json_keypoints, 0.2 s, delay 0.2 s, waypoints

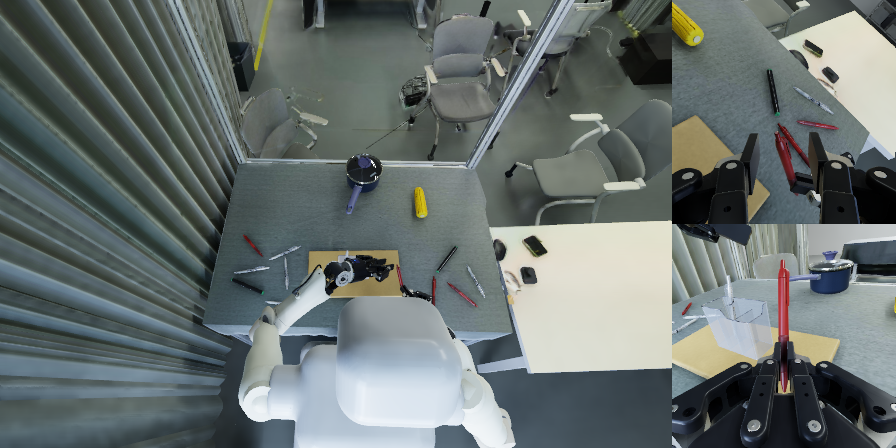R 338 -174 122, 83 53 -17, 51 -85 -11, 9. L 391 -100 238, 34 -81 -47, -68 -56 47, 38. Camera 2 47 1259, 47 3 -88, 3 -100 -2
{"right": {"points": [237.7, -237.3, 142.7, 330.3, -162.0, 123.6, 345.0, -186.5, 120.4]}, "left": {"points": [350.0, -2.3, 294.8, 370.7, -116.2, 251.9, 410.3, -84.0, 224.6]}}

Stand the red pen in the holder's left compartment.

{"right": {"points": [255.8, -240.9, 148.1, 335.7, -150.8, 146.4, 349.5, -165.2, 146.2]}, "left": {"points": [346.9, -12.3, 293.3, 366.6, -127.2, 252.8, 405.7, -95.5, 223.7]}}
